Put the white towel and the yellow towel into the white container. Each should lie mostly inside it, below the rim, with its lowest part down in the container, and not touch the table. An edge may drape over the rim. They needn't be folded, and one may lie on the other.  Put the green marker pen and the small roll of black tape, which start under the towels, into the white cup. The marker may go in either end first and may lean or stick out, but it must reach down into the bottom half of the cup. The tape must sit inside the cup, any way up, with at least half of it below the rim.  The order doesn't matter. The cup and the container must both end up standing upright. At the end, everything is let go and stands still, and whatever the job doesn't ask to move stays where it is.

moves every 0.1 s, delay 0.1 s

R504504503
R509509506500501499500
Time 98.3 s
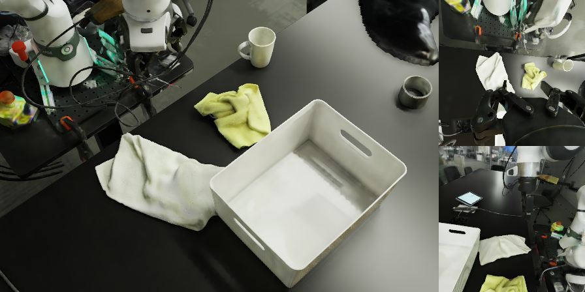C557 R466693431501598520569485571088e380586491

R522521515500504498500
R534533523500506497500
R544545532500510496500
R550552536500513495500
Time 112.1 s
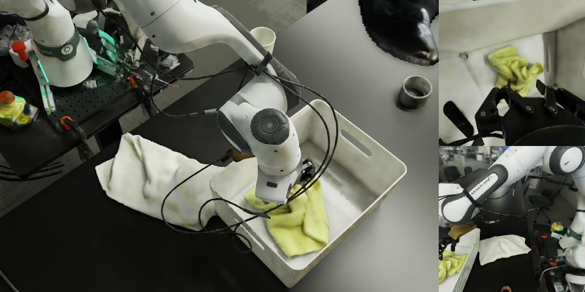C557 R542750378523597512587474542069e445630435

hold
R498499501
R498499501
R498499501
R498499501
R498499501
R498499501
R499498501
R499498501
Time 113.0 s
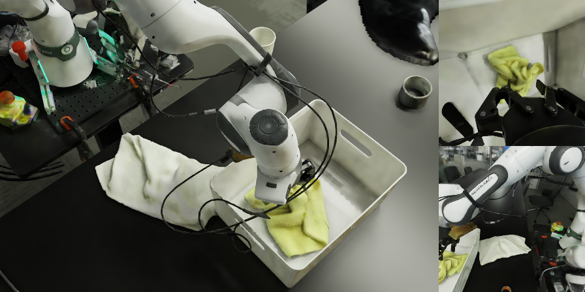C557 R542751378524596512587474542069e445630435

R499498501
R499498500
R499498500
R499498500
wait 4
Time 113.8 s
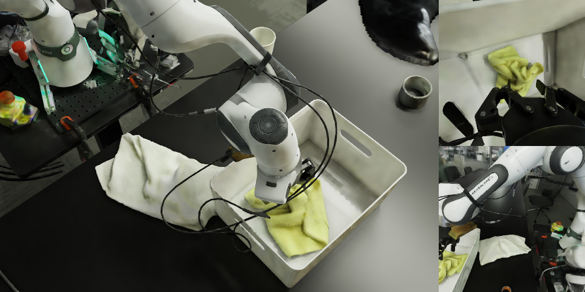C557 R541750378524596512587474542069e444629435

hold
R500493500
R500485500
R498469501499500501500
R496455502500499502500
R474449510499494505505
R453448518498489509505
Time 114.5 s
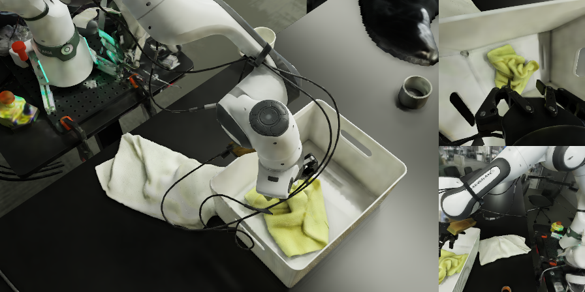C557 R542742378525596511586473543069e442625437

R430459524495482512509
R416469529493478514505
R408480532491475515509
R404486534490473515505
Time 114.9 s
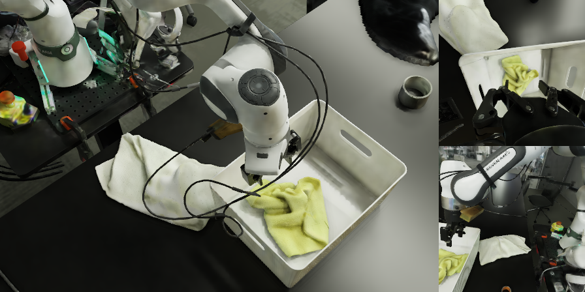C557 R524730384513599509578484561079e433610444

R404492534488472514510
R407495533487471512505
R413501531486473509500
R417506530487475507500
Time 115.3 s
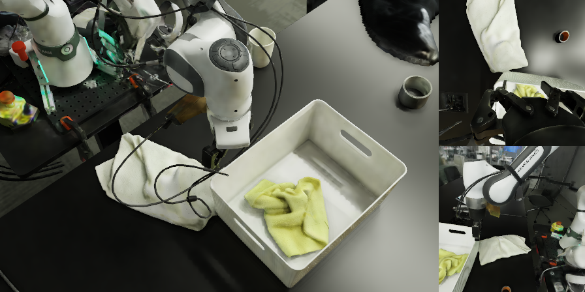C557 R501730392499600501562499579088e423599452

R431512525489480505500
R444517519490484503500
R467515511493488501500
R484513504495492500500
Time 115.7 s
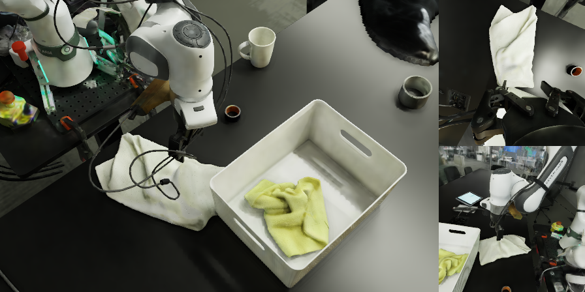C557 R477736401494599491543511590088e414592460

R497506498496496499500
R504500493496497499500
R507497491497498499500
R508496491497499499500
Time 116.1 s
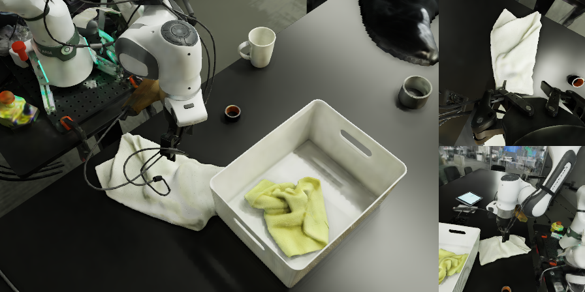C557 R475739403494599490540512591088e413592460

R508495491
R508496491
R507496492
R506497493
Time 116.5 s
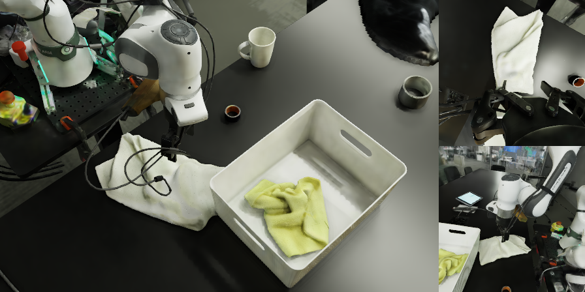C557 R475738402495599488539513591088e413592460

R505498495
R503499497
hold
hold
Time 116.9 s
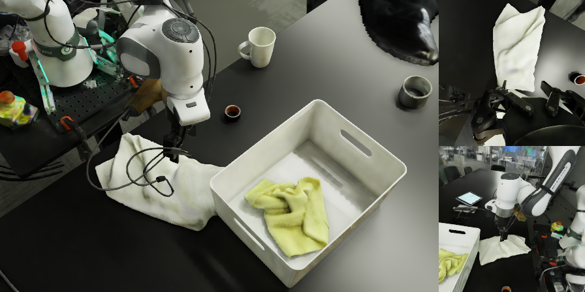C557 R477737401496599487539514591088e414592460

R499502500
R499502500
R499502500
R499502500
R499502500
R499502500
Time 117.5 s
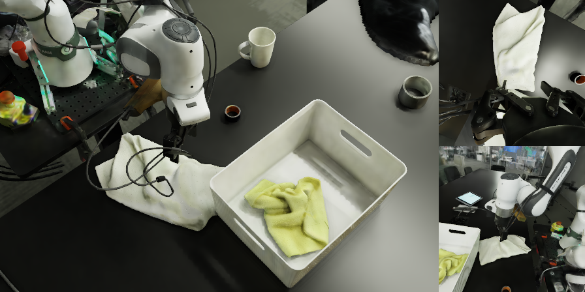C557 R477737401496599487540514591088e414592460

hold
hold
hold
hold
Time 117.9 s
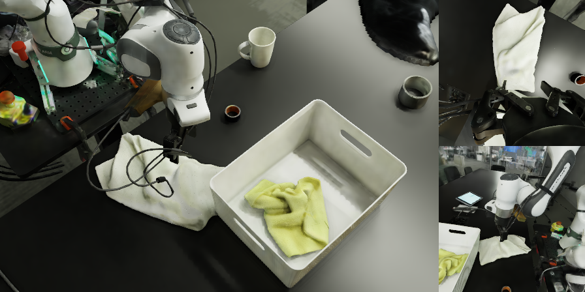C557 R477738401495599487540514591088e414592460

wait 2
R501507500
R503514500
R503529499
R505542499500499500500
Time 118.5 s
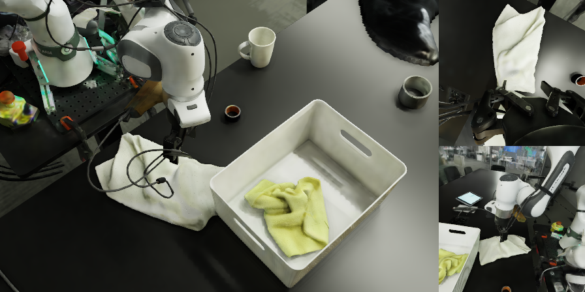C557 R476740401493599487540514591088e416593458

R504547499
R503548500
R501541500
R501533500
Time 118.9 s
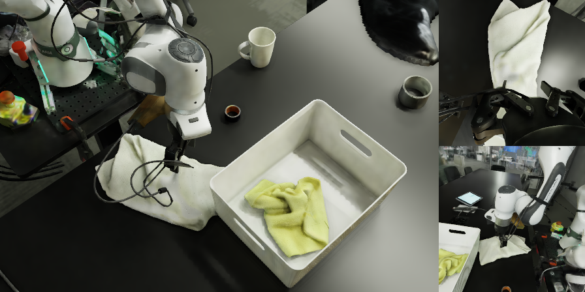C557 R475751401492599488539514591088e422597454

R502522500
R503514500
R503507499499500497460
R502503499499500497460
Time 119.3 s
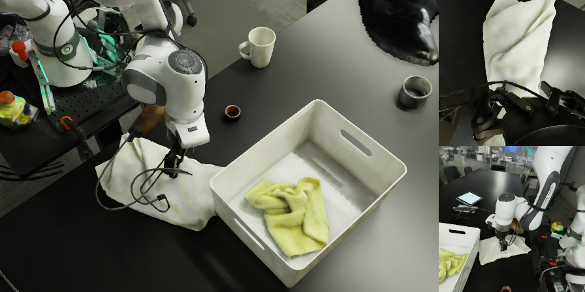C557 R474758401492599488539514591086e427601451

R498502499499500497460
R495504502500499497460
R493506505500499498460
R491507508501499498460
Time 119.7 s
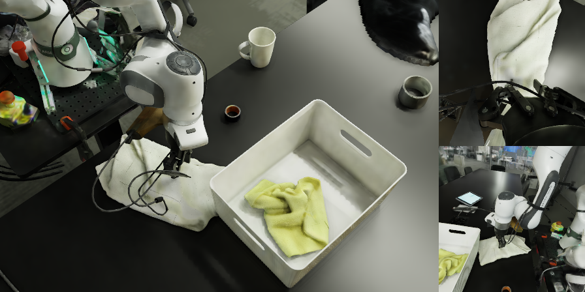C557 R473757398492599486540516590052e426601451

R491508509501499498460
R493505506501499497463
R493504505500499497472
R493504505500499497473
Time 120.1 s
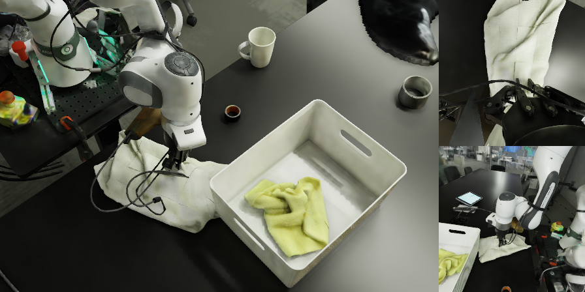C557 R472758399492599487540515591027e426601451

R494504505500499498473
R494504505501499498473
R494503505
R494503505
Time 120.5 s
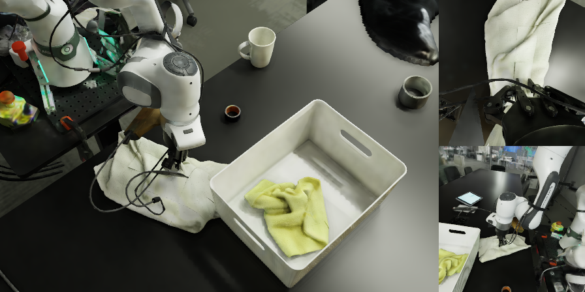C557 R472758399492599487539515591027e426601450

R494503505
R494503505
R494503505
R495503505
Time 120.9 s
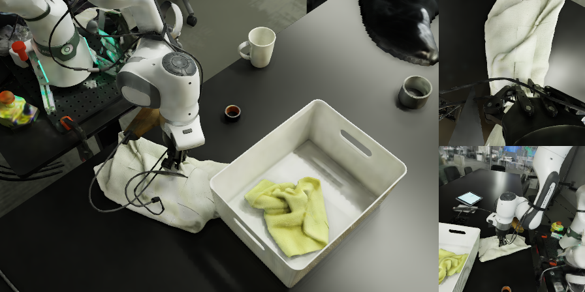C557 R472758399493599487539515591027e426601450

R495503505
R495503505
R495503505
R495502505
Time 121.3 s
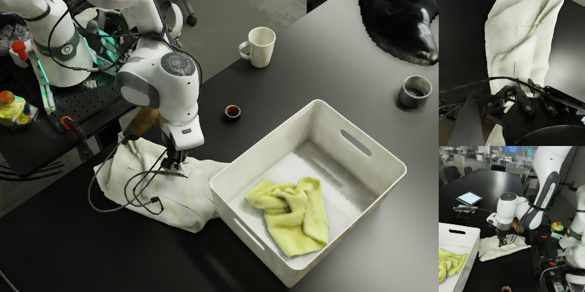C557 R472758399493599487540515591027e426601450

R495502504
R495502504
R495502504
R492495507
R490487509
R484473513
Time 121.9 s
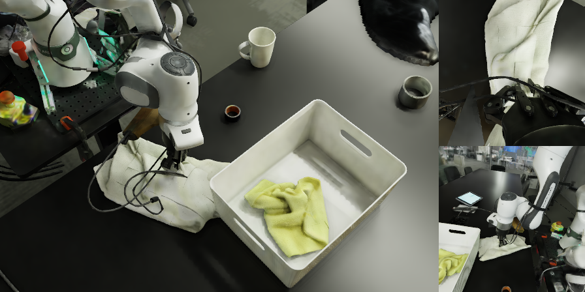C557 R472758399493599487540515591027e426601451

R480459516
R479446517
R479437518
R485424515
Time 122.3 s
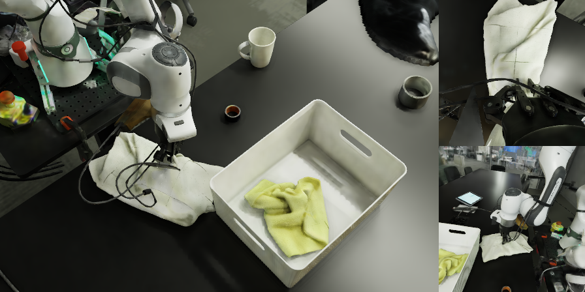C557 R467752402493599487539515591027e419596455

R491414512
R499403509
R504397507
R511396507501495498490
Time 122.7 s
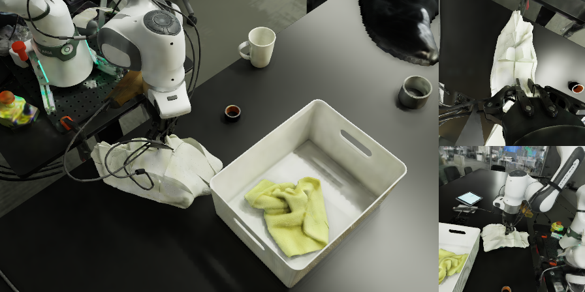C557 R466731403492599487540515591027e404588467

R518397505501491498490
R528401504501485498490
R537406503502481499490
R549414501502476499490
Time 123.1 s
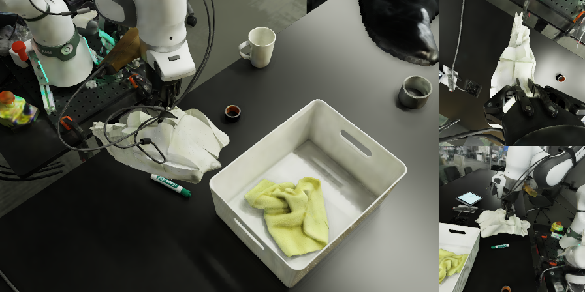C557 R470703402494599485532516593027e390585478

R559421499503474500490
R572435496503471500490
R581447493503469500490
R592467490503468501490
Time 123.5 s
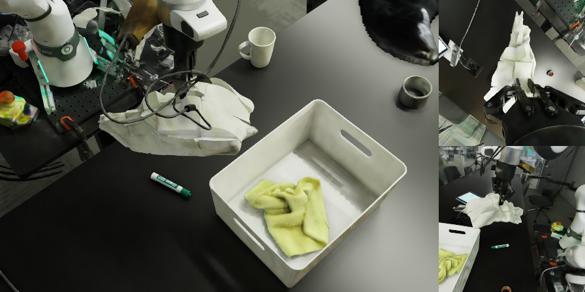C557 R485680401499599483508517598027e391585478

R598482487504467502490
R601499486504467502490
R603510485504467502490
R601523486504468502490
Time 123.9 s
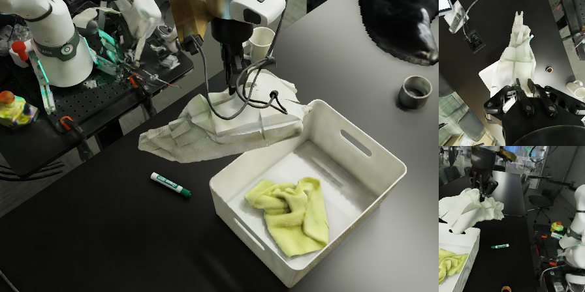C557 R509675397504599483477517596027e406588470

R599530487504469501490
R593539488503472501490
R588545489503474500490
R574546491503478499490
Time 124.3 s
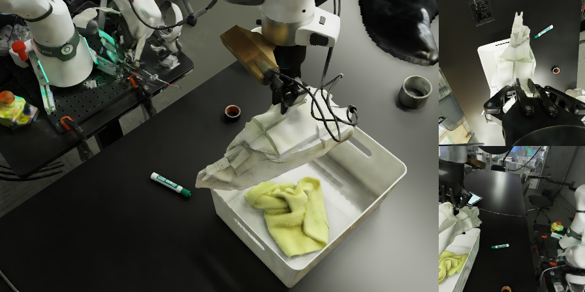C557 R533686393505599486450515585027e426597460

R562545493503482498490
R545534496503487497490
R533522498502491496490
R523507501502494496490
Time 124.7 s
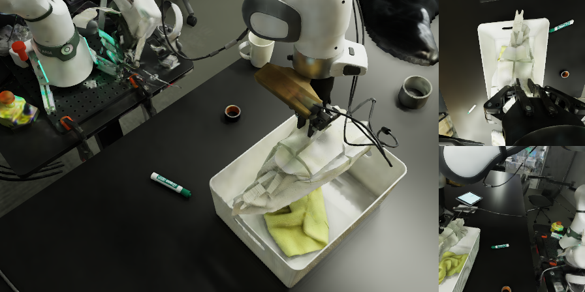C557 R547702390505599488436513576027e439609453

R517497502502496496490
R514493503502497496490
R513493503502498496490
R512494504502498496490
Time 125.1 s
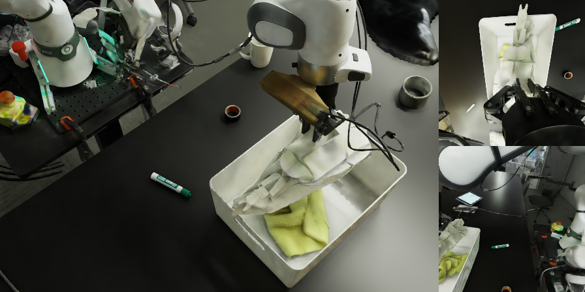C557 R548703389505599487435513575027e440611452

R512494504502498496490
R511495504502498497490
R507497502502499498490
R504499501
